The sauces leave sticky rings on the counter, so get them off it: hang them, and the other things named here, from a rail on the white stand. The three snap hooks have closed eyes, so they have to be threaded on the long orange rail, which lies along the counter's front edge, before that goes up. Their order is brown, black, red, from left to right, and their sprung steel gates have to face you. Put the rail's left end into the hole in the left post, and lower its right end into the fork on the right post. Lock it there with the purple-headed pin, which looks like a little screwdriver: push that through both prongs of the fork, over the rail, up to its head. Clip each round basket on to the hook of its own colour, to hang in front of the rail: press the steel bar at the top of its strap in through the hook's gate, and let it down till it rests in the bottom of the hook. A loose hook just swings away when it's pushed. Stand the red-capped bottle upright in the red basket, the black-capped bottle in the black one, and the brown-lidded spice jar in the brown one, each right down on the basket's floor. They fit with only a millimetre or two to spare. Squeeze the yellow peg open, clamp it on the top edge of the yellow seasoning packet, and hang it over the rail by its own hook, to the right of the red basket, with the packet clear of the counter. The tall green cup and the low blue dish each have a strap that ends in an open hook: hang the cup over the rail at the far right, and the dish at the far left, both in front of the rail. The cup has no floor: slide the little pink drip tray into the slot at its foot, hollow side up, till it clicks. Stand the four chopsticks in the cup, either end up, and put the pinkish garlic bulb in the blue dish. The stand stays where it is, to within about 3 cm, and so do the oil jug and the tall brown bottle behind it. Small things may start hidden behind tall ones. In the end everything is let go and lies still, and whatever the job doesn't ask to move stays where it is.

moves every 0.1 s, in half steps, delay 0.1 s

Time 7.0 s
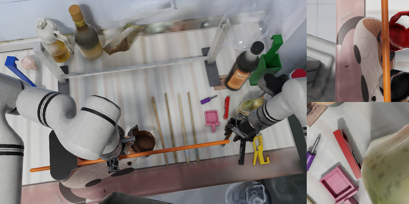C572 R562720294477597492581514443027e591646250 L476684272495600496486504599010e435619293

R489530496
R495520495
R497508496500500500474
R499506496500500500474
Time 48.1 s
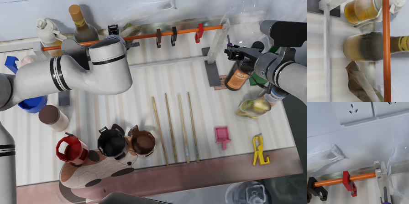C572 R554667345474569568596524513011e603611243 L475672353490579560489439579010e432610292

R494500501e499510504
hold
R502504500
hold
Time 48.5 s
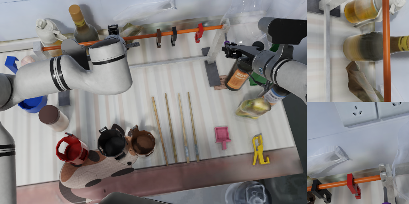C572 R553666346473569568596524514011e602613244 L475672353490579560489439579010e432610292

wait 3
R502502502502496500491
R505500505502490502491
R503498508503490504491
R501498508503490504491
R498500502503494504491
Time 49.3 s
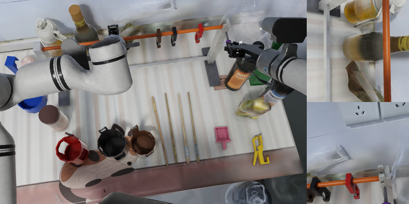C572 R554667347468567567595523522011e603615243 L475672353490579560489439579010e432610292

hold
R495498505
R494494515
R494494515
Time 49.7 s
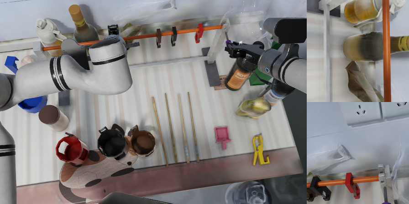C572 R555667348467567567594525522011e603616244 L475672353490579560489439579010e432610292

R492496511
R494496513
R494494513
R500500500
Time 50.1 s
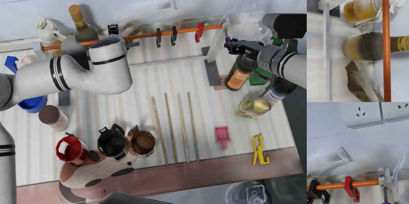C572 R554667350467567566594525522011e602617245 L475671353490579560489439578010e432610292

R500500500
hold
R501496504
R498496502
